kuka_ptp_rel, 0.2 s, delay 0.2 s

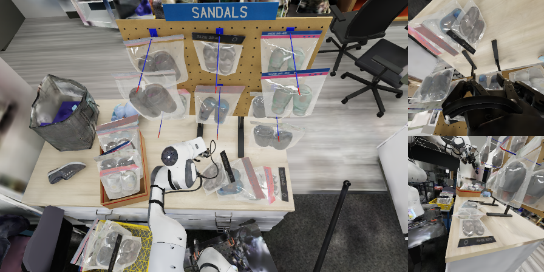R joints -67 -36 52 -125 10 131 27, 543 -113 385, 37 -44 -82, 73 68 -3, 62. Camera 10 -1 1447, 48 -12 -87, -35 -94 -6

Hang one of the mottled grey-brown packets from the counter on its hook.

PTP_REL {A1 -2.94, A2 1.28, A3 3.33, A4 -0.78, A5 -3.56, A6 -0.13, A7 -0.62}
GRIP(63.1)
